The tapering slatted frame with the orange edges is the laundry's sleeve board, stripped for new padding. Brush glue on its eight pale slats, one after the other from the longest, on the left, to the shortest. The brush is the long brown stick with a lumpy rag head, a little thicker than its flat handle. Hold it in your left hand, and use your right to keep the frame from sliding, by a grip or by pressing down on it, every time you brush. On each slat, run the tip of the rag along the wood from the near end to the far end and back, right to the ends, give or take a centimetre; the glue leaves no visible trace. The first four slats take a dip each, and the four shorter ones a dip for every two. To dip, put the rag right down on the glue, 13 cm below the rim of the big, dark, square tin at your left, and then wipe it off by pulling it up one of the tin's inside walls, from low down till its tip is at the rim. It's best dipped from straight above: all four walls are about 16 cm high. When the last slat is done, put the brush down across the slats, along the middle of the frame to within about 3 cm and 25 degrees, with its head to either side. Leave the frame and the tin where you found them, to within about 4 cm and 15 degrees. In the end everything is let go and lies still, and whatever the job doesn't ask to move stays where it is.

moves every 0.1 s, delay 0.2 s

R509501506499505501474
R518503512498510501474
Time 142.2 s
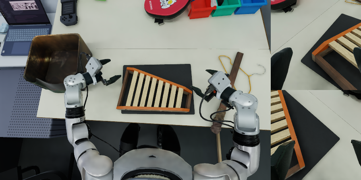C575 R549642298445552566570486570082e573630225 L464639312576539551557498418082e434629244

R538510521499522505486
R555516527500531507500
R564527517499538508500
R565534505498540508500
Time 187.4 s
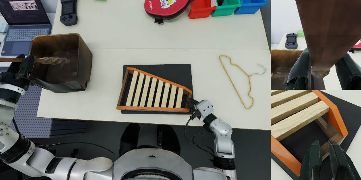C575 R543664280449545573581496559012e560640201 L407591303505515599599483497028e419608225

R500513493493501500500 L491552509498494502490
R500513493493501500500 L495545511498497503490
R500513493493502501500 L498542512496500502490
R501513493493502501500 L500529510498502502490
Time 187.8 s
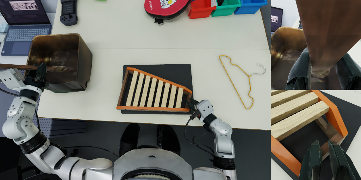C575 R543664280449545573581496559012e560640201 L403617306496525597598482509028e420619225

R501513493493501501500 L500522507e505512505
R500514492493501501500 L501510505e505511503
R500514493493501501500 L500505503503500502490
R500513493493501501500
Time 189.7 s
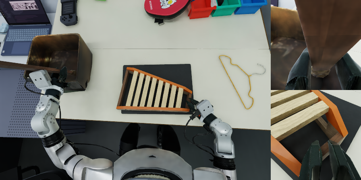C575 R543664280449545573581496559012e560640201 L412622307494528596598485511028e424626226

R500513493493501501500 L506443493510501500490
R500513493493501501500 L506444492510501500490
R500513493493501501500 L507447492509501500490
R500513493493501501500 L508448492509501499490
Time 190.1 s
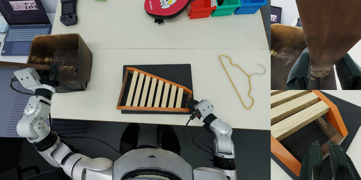C575 R543664280449545573581496559012e560640201 L413608305493521597598485510028e422621228

R500513493493501501500 L508447495507504499490
R500513493493501501500 L507447497504508499490
R500513492493501501500 L515463492502514500490
R500514493493502501500 L528482487501520499490
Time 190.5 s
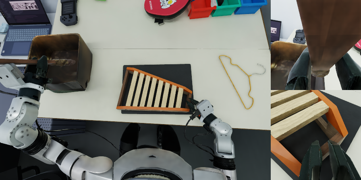C575 R543664280449545573581496559012e560640201 L415589303496513599599486506028e420614230

R500514493493501501500 L547501479502529500490
R500514492493501501500 L559506471505535502490
R500514492493501501500 L565512468507539504490
R500513493493501501500 L564512468508538504490
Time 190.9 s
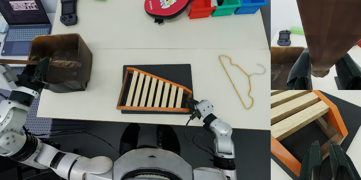C575 R543664280449545573581496559012e560640201 L432591295533516593594485469028e420613227

R500513493493502501500 L563512470508538504490
R500513493493502501500 L563513471508539504490
R500514493493501500500 L562515473507539504490
R500514492493501501500 L562519474506540504490
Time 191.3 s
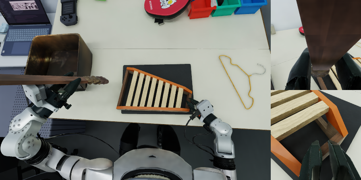C575 R543664280449545573581496559012e560640201 L451597285567512573574489434028e421620224

R500514492493501501500 L561520475505540503490
R501513493493501500500 L561522476505539503490
R500514493493501501500 L556521479505535502490
R500514492493501501500 L551521481504532502490
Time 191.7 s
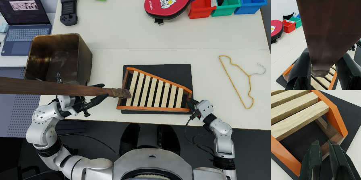C575 R543664280449545573581496559012e560640201 L472605276592513536537495407028e423624226

R500513493493502501500 L534522487503522501490
R500513493493501501500 L520524491502513501490
R500514493493502501500 L508521496502506500490
R500514492493501501500 L504515497502503500490
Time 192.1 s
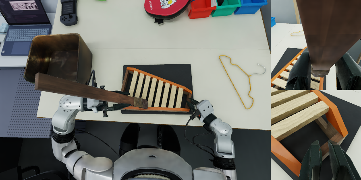C575 R543664280449545573581496559012e560640201 L485614272599514509510497401028e425627231

R500513493493501501500 L501510499503502499490
R500514493493501501500 L500508499
R500514493493501501500 L501503500502501499490
R500513493493501501500
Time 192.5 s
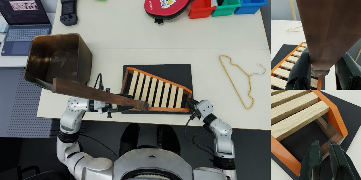C575 R543664280449545573581496559012e560640201 L486620271599515508508498400028e426630229

R500513493493501500500
R500513493493501500500
R500514493493502501500
R501513493493502501500
R501513493493501501500
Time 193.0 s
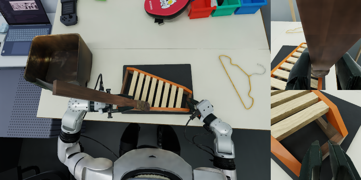C575 R543664280449545573581496559012e560640201 L486620271599514507507499400028e427630229

R500514492493501501500
R500514492493501501500 L501499513501497500490
R500513493493501501500 L502499527501493500490
R500513493493501501500 L507499544501488500490
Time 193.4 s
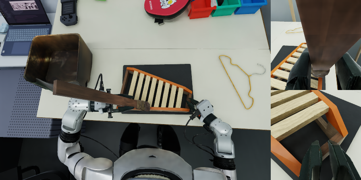C575 R543664280449545573581496559012e560640201 L487620271599514507507499400028e427630231

R500514492493501501500 L510500553500486499490
R500513492493501501500 L514500557500484499490
R500513493493501501500 L515501558499484500490
R500514492493502501500 L515501548500487500490
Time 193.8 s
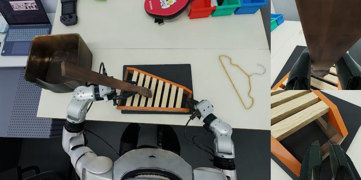C575 R543664280449545573581496559012e560640201 L490619289596514523523500403028e432630240

R500514492493502500500 L514500539500489500490
R500513493493501500500 L510500512501496501490
R500514492493501501500 L507500491500502501490
R501514492493501501500 L500500468501507501490
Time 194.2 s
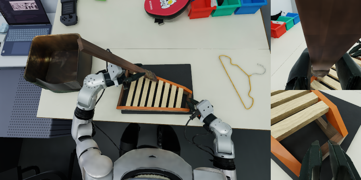C575 R543664280449545574581496558012e560640201 L496620302593514535535499406028e436630246

R501514493493501501500 L495500455499511500490
R500514492493501501500 L492499446499514500490
R500513492493501501500 L491499444498515500490
R500513493493501501500 L489499444499516500490
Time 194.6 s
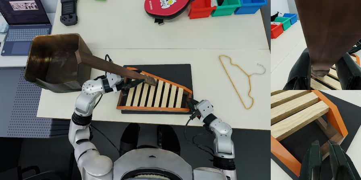C575 R543664280449545574581496558012e560640201 L493620291595514528528501404028e433631240

R500514492493501501500 L488499444499516500490
R500514492493501501500 L489499454499513500490
R500513493493501500500 L490499462499511501490
R500514493493501500500 L494488478499507500490
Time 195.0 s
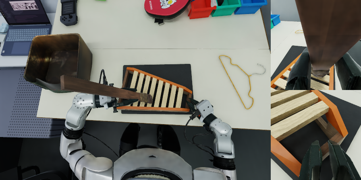C575 R543664280449545574581496559012e560640201 L488620274598514513513501401028e427630231

R500514492493501501500 L498478488499504500490
R501513493493501501500 L489464501500497499490
R501513493493501500500 L478456510501491498490
R500514492493501501500 L457459522500482496490e492481500
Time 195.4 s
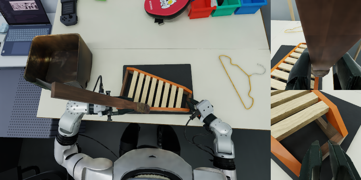C575 R543664280449545573581496559012e560640201 L486615268598517508508499400028e424627228

R500514492493501501500 L443464531500476495490e493484495
R500514493493501501500 L434467535500472495490
R500514492493501501500 L431468537500470496490
R500513492493501501500 L429468536500468495490
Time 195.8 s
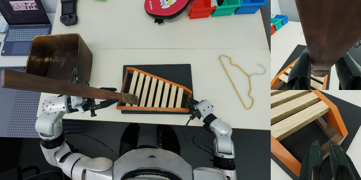C575 R543664280449545573581496559012e560640201 L466602280592515537537496407028e421618228

R500513493493501500500 L428468534500467495490
R500514493493501500500 L427468530500465496490
R500514492493502501500 L425468527500464496490
R501513493493502501500 L424469523500463496490
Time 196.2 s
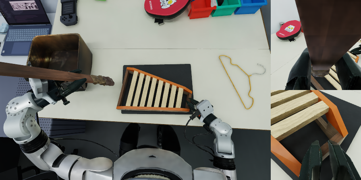C575 R543664280449545573581496559012e560640201 L444593292574513566567492427028e419611227

R501513493493501500500 L423471521500461496490
R500514492493501500500 L429487519498461495490
R500514492493501501500 L434499517497462495490
R500513493493501501500 L452525513495467497490
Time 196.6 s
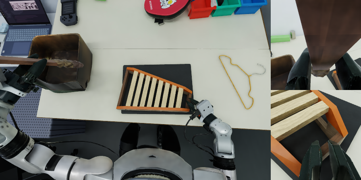C575 R543664280449545574581496559012e560640201 L418584300536511592593488465028e419605228

R500514492493501501500 L466544509495472498490
R500514492493501501500 L481558506495480500490
R500513493493501501500 L487554505498486502490
R500514492493501501500 L492549507498493504490
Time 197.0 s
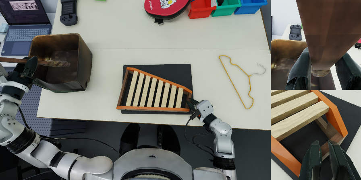C575 R543664280449545574581496559012e560640201 L405602305503522597598481501028e420612229

R500514492493501500500 L495543509498497504490
R500514492493501500500 L498531508499500504490
R500513493493501501500 L500526506
R501513493493502500500 L499515504
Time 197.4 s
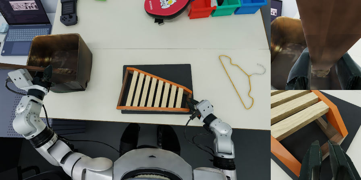C575 R543664280449545574581496559012e560640201 L403622307497529596598482509028e423623228

R501514492493501500500 L500509503
R500514492493501501500 L500502501
R500514492493501501500
R500514493493501501500
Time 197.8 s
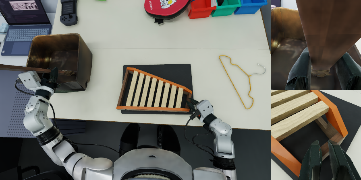C575 R543664280449545574581496558012e560640201 L403627308497527596598484508028e424626228

R500514492493501500500
R500513492493501501500
R501513493493501501500
R500514493493501501500
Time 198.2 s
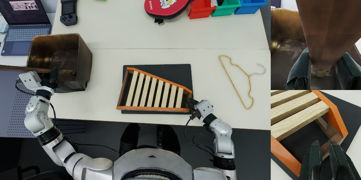C575 R543664280449545574581496559012e560640201 L403627308497526596598484507028e424627227

R500514492493501501500
R500513492493501500500
R500513493493501500500 L510496500
R500514493493501501500 L520492501
R500514492493501501500 L529492501
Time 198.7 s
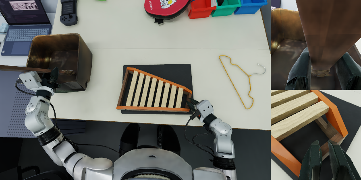C575 R543664280449545574581496558012e560640201 L403627308496527596598485508028e425628227

R500513493493501501500 L533492502
R500513492493501500500 L524479499503501499490
R500514492493501501500 L513465496505501500490
R500514492493501501500 L506452493508501500490
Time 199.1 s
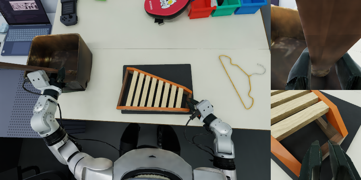C575 R543664280449545574581496559012e560640201 L412625307495529595598484510028e426629229

R500514492493501501500 L506445493510501500490
R500514493493501501500 L506444492510501500490
R500514492493501500500 L507445491509501500490
R500513492493501501500 L508448492508502500490
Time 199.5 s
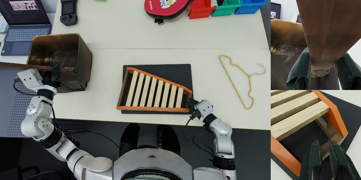C575 R543664280449545574581496559012e560640201 L413611305494523597598484510028e425625232

R500513493493501500500 L508450493507502500490
R500514493493501501500 L509451495505506500490
R500514492493501501500 L507452496502508500490e489457494
R501514492493501501500 L521471492501518501490e488469481
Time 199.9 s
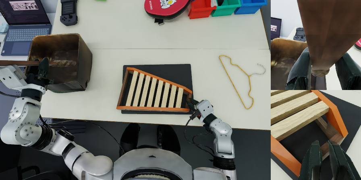C575 R543664280449545574581496559012e560640201 L415590302496514599599485506028e422616234

R500513493493501500500 L538488487502527500490
R500513492493501500500 L555504481504535500490
R500514492493501501500 L562503474507539502490
R500513493493501501500 L566507472508541503490e499516482
